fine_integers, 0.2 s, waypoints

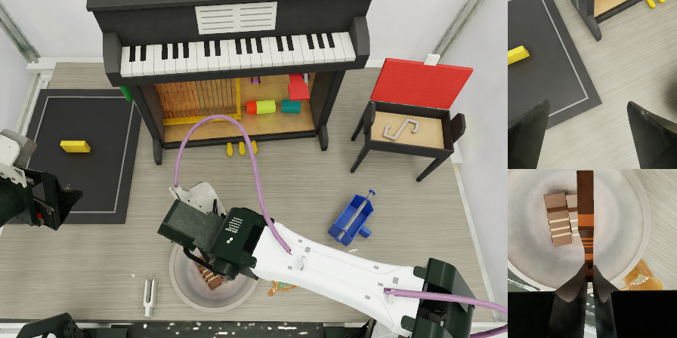R 160 0 130, 31 18 -94, 55 -83 2, 8. L 259 289 247, 79 -35 -50, -41 -91 0, 80. Camera 12 -44 826, 43 -2 -90, 0 -100 2
16033,-23,13042,-28837,-8710,-5367,776,25915,28938,24741,24961,-5326,14445,7955

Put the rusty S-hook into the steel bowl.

14047,301,12312,-29343,-8890,-3609,0,25914,28934,24744,24932,-5345,14470,7958
